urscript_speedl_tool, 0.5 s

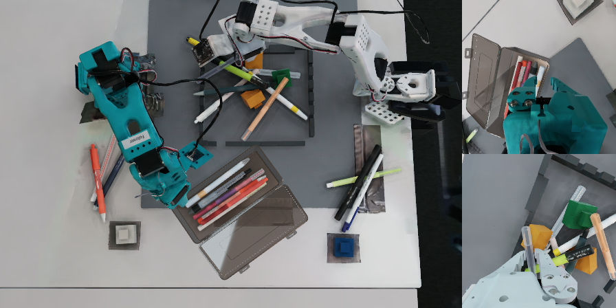R -6 813 303, -1 100 0, 39 1 -92, 9. L -118 780 49, 7 98 -20, -78 18 60, 17. Camera 863, -4 99 16, 100 4 0

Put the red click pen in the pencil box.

speedl(in_tool([0.000, -0.001, -0.015, -0.01, 0.02, 0.00]), a=5) # right
rq_move(255) # right
speedl(in_tool([0.086, 0.098, -0.007, -0.10, 0.06, -0.45]), a=5) # left
rq_move(214) # left
